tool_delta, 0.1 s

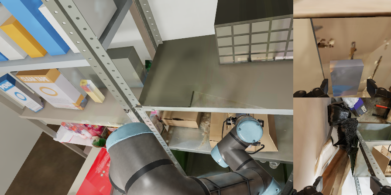R 406 501 130, 11 88 46, -97 -1 26, 87. L 142 894 501, 9 80 59, -96 -8 25, 74. Camera 929, -27 73 63, 94 35 0

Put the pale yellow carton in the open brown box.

L506502476501490500501
